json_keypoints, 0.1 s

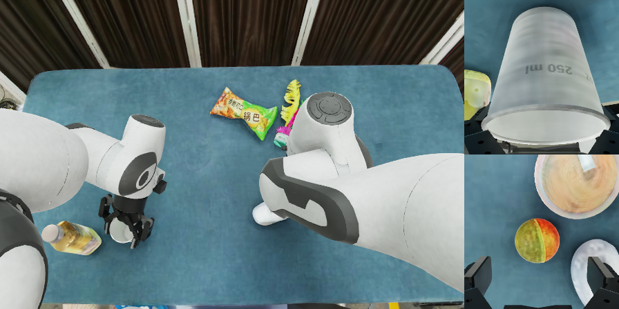R 395 -148 110, 0 -1 -100, -100 -6 0, 75. L 234 287 66, -64 32 -70, -45 -89 0, 69. Camera 148 -6 864, 36 2 -93, 2 -100 -2
{"right": {"points": [395.0, -146.7, 229.8, 442.1, -144.9, 109.6, 347.0, -150.5, 110.0]}, "left": {"points": [310.1, 248.4, 150.1, 214.1, 247.1, 65.7, 253.6, 326.3, 65.9]}}

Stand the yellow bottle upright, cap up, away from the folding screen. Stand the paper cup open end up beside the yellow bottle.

{"right": {"points": [394.8, -146.8, 229.8, 442.2, -145.0, 109.7, 347.0, -150.4, 109.9]}, "left": {"points": [310.1, 248.4, 150.1, 210.5, 239.9, 65.6, 257.2, 333.5, 65.9]}}
